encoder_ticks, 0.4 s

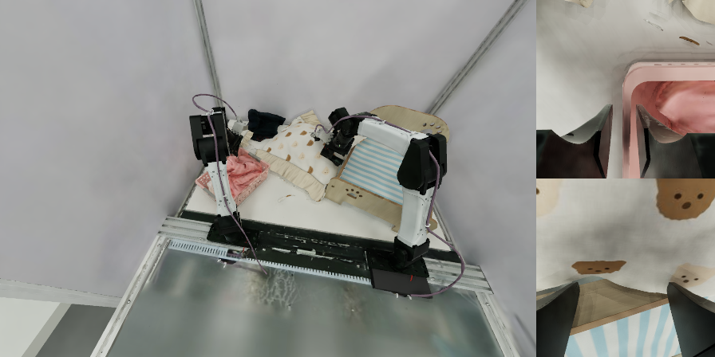R joints 32 120 106 -56 11 -39, 419 -107 125, 38 2 -93, 86 -37 35, 84. L joints 20 114 86 -44 23 45, 410 411 70, 38 -27 -88, -49 -87 5, 22. Camera -241 126 734, 61 10 -79, 16 -99 0
2415,3418,3255,1413,2173,1608,84,2276,3349,3026,1547,2307,2561,22

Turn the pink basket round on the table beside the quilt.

2417,3423,3226,1455,2142,1599,84,2280,3344,3002,1574,2317,2559,0
